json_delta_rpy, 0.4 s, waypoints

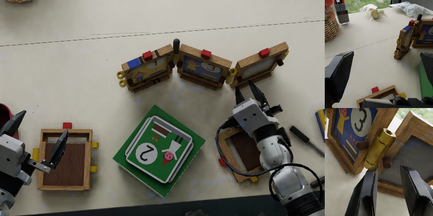R 370 -177 79, 95 23 -22, 31 -82 49, 25. L 280 216 200, 87 -44 -20, -45 -89 1, 82. Camera 85 14 946, 28 -2 -96, -6 -100 0

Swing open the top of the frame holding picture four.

{"right": {"position": {"x": 16.5, "y": 4.4, "z": -5.4}, "rotation": {"roll": -0.4, "pitch": 0.6, "yaw": -0.7}, "grip": 0.32}, "left": {"position": {"x": 0.1, "y": -0.1, "z": 0.1}, "rotation": {"roll": 0.1, "pitch": 0.0, "yaw": 0.0}}}
